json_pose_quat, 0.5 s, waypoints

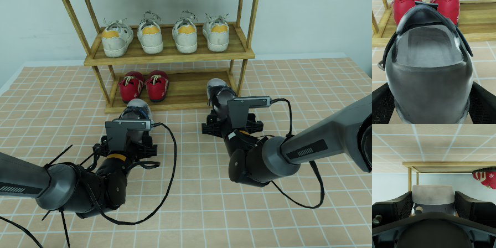R 418 -128 86, 94 3 -33, -3 100 0, 66. L 367 119 66, 91 -1 -42, -3 -100 -3, 66. Camera 6 -25 496, 68 1 -73, -1 -100 -2
{"right": {"position": [0.418, -0.128, 0.086], "rotation": [0.580, -0.011, 0.814, 0.008], "gripper": 0.066}, "left": {"position": [0.367, 0.119, 0.066], "rotation": [0.006, -0.841, 0.020, -0.540], "gripper": 0.066}}

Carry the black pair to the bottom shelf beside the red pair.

{"right": {"position": [0.419, -0.128, 0.087], "rotation": [0.582, -0.011, 0.813, 0.010], "gripper": 0.026}, "left": {"position": [0.372, 0.115, 0.077], "rotation": [-0.003, -0.836, 0.007, -0.548], "gripper": 0.025}}
